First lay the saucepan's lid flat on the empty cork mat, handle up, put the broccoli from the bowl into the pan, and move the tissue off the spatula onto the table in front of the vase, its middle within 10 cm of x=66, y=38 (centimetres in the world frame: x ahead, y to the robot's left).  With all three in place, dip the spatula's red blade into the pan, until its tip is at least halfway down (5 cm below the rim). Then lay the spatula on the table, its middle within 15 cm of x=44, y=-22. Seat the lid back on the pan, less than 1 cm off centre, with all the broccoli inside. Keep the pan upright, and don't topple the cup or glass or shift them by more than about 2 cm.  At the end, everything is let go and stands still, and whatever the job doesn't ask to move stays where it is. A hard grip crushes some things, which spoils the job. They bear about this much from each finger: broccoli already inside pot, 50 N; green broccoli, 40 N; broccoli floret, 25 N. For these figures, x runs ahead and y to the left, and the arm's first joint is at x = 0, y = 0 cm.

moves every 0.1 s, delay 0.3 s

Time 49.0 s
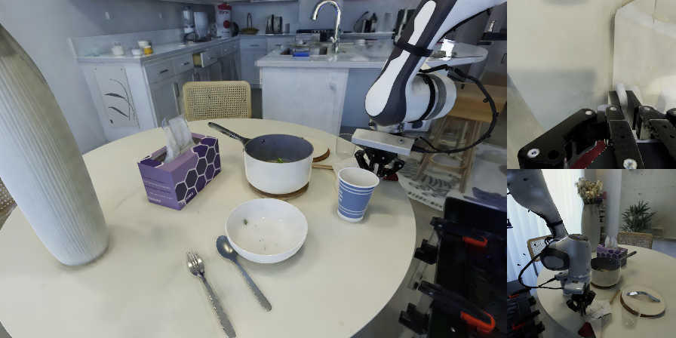C529 R587605411500600500420500561009e607446348

R499425503502502504492
R499425501502502503492
R499426497501502502492
R499420496
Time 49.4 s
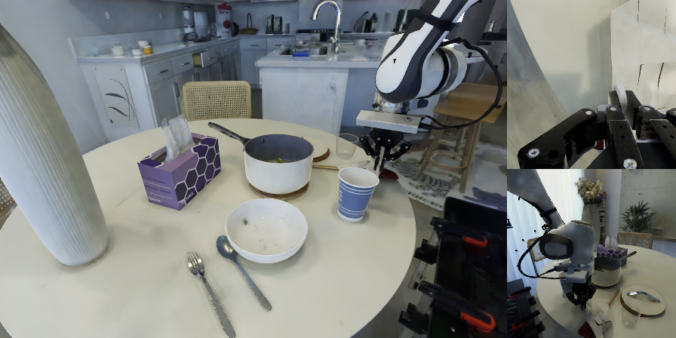C529 R590591414503600498420503560009e614441340

R498413498502502502492
R499409499502502502492
R500409498502502502492
R500410496502502502492
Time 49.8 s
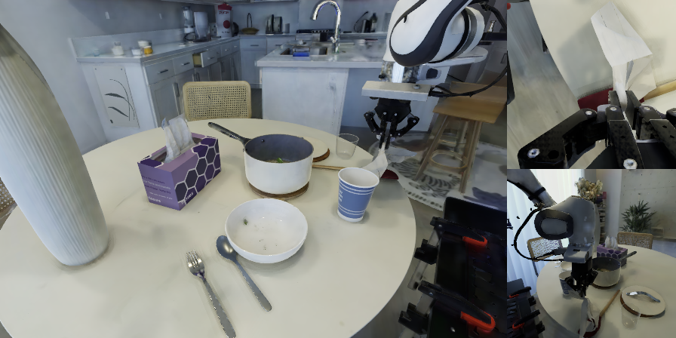C529 R590573414502600498420503560009e626436330

R493419484503499501492
R486428471503496501492
R480449461503494501492
R478466457503493501492
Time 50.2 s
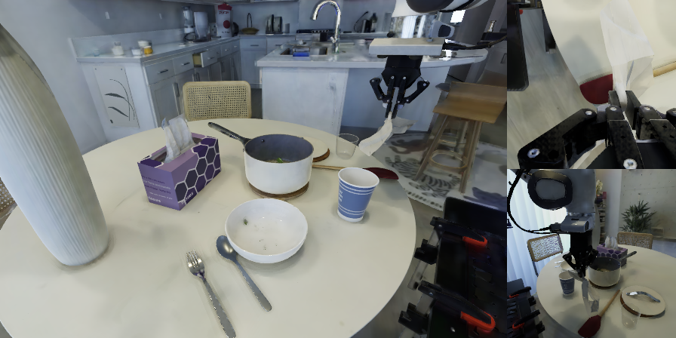C529 R589551413501600497420502560009e637434319

R480480457503493500492
R481488455502493500492
R481491455502494500492
R482491456503494501492
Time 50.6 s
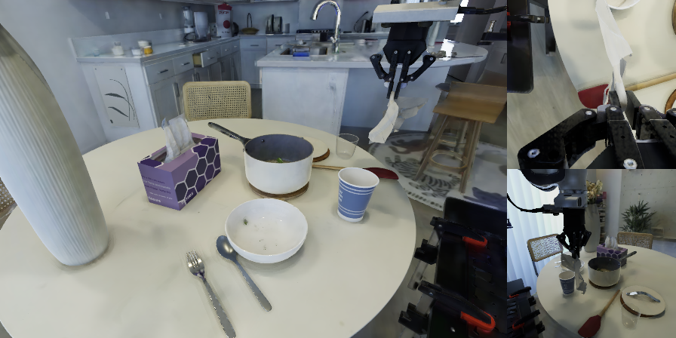C529 R582539405500600498416501554009e643434311

R481490455503494502492
R480489454503494502492
R480489455502494503492
R479489454502494503492
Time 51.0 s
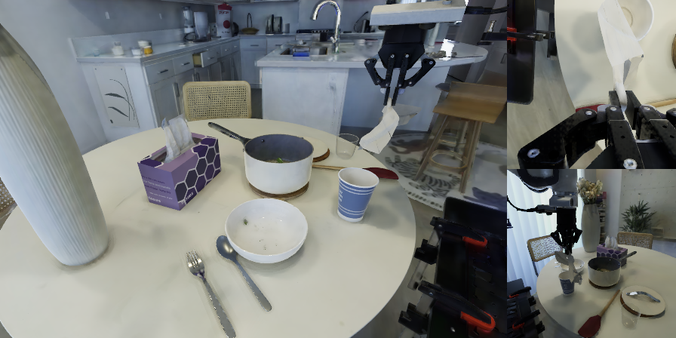C529 R574539392502600498411503545009e647434307

R478490454501494503492
R479490455501494503492
R477490455501494503492
R477491456501494503492
